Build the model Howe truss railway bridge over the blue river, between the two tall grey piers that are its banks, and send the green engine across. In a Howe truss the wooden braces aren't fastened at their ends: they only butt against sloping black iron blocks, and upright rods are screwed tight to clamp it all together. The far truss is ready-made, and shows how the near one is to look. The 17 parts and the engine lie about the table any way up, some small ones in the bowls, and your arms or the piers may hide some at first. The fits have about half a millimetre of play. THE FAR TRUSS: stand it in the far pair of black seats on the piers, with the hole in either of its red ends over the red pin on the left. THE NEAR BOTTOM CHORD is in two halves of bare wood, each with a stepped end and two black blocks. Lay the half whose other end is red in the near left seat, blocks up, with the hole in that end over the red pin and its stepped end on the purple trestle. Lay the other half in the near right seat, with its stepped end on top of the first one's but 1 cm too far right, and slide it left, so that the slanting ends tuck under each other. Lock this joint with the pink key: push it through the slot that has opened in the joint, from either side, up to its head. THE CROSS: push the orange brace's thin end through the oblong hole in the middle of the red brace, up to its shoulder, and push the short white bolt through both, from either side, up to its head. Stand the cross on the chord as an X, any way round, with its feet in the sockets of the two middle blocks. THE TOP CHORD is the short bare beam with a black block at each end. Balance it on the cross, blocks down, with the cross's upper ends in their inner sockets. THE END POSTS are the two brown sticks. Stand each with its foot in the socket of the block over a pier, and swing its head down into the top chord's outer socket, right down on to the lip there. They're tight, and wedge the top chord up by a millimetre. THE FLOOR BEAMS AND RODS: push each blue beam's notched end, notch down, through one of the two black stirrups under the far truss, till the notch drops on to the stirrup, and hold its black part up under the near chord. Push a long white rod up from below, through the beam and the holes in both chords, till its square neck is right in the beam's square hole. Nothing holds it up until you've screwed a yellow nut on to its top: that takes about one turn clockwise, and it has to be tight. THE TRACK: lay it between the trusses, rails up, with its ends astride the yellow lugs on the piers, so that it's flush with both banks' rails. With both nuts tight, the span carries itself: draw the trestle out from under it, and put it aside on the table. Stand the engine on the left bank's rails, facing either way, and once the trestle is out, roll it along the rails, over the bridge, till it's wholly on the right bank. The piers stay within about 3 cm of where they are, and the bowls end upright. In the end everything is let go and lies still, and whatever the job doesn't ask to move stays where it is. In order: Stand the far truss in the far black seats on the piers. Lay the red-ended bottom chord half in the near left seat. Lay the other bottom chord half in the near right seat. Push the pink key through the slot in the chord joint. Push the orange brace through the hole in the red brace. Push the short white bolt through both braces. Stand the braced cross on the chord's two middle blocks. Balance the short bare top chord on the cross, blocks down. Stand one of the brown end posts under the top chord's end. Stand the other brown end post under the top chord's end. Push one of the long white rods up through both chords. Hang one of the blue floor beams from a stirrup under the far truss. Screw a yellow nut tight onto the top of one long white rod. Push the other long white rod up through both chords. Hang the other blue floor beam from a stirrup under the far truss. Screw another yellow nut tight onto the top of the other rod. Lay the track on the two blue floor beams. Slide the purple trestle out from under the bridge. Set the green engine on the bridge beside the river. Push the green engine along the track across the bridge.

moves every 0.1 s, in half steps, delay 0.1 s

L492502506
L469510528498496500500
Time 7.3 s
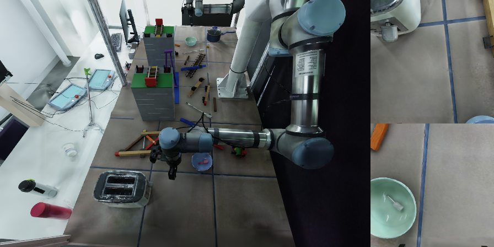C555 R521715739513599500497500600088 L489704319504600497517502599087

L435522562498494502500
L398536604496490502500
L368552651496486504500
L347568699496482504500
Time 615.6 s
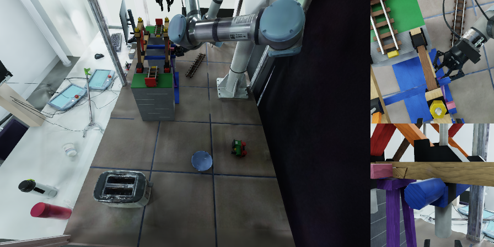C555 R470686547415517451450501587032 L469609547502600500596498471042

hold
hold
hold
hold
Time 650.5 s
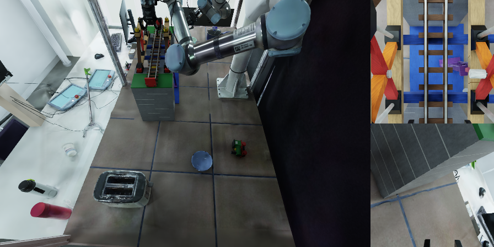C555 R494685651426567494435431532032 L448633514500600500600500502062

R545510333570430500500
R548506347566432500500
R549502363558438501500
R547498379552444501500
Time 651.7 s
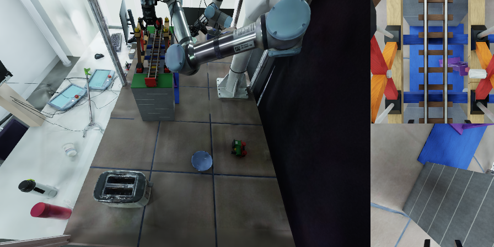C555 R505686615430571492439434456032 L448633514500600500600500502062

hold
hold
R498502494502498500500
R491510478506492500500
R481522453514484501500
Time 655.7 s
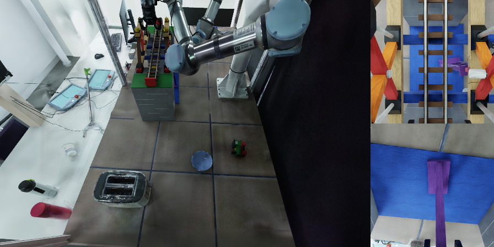C555 R479703530437577489516500401032 L448633514500600500600500502062

R488512499
R488510501
R490508501
R492506500
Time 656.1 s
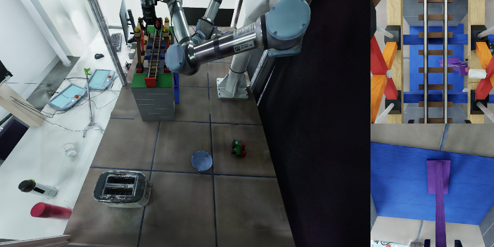C555 R478705530437577489516500401032 L448633514500600500600500502062

R492506500
R492506500
R492506500
R492506500
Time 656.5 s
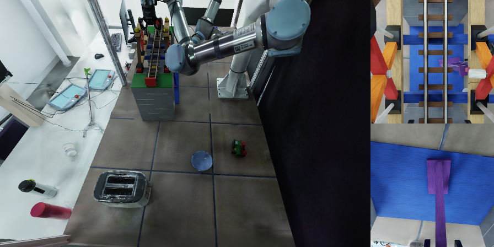C555 R477706530437577489516500401032 L448633514500600500600500502062

R492506500
R494506500
R494506500
R494506502
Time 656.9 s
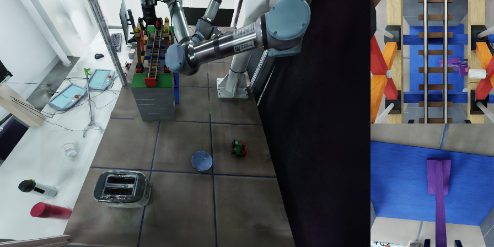C555 R477706530437577489516500401032 L448633514500600500600500502062

R492504502
R492504502
R492506500
R494504500500500500468
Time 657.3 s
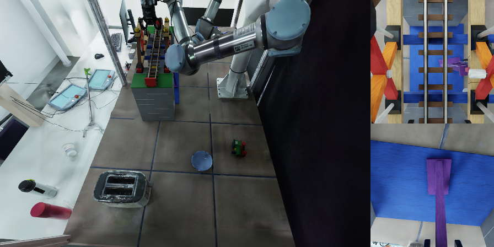C555 R476707530437577489516500401032 L448633514500600500600500502062

R496502500500500500468
R496500502500500500468
hold
R498500502500500500477
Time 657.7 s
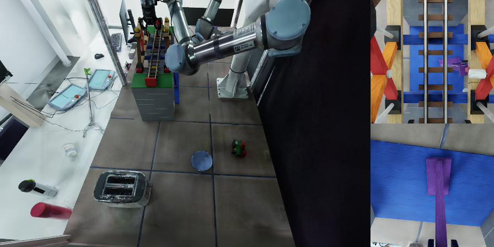C555 R476707530437577489516500401019 L448633514500600500600500502062

R498500502500500500485
R498500502500500500485
R500500502500500500485
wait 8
R512500499
R524500499
R534500500
R542500500
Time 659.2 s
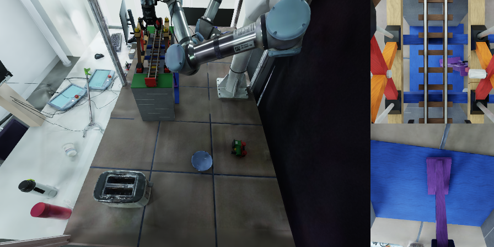C555 R477707530437577489516500401015 L448633514500600500600500502062

R546500499
R548500499
R550498499
R550498499
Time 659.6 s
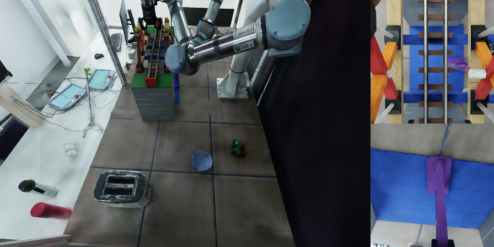C555 R482707530437577489516500401015 L448633514500600500600500502062

R550498501
R540498500
R542498502
R542498502
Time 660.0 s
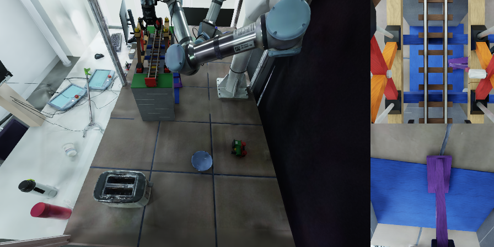C555 R487707530437577489516500401015 L448633514500600500600500502062

R546496501500498500490
R540496502
R540494506500486500490
R539492510500476500490
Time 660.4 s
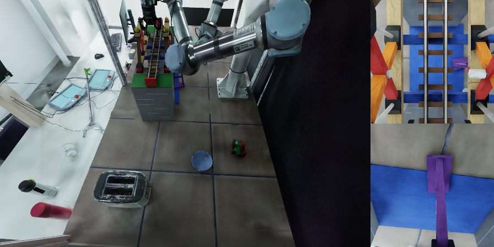C555 R493706531437577489517500401015 L448633514500600500600500502062

R531492508500476500490
R533492510500468500490
R535490512500464500490
R531492510500468500490
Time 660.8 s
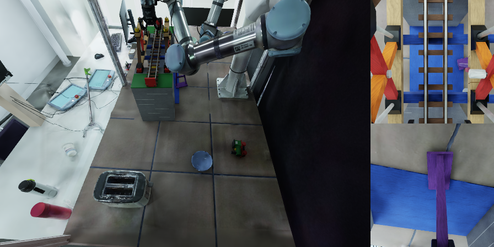C555 R496705532438577483526500404015 L448633514500600500600500502062

R533490512500464500490
R533488516500462500490
R527490515500466500490
R531492516500468500490
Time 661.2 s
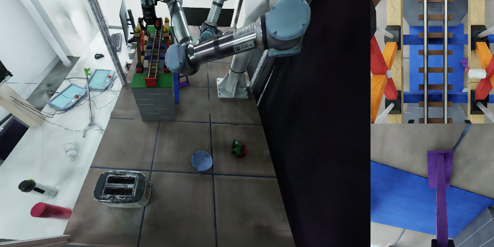C555 R500704533441577474541500409015 L448633514500600500600500502062

R533492516500468500490
R537494518500468500490
R533496514500474500490
R535496516500476500490
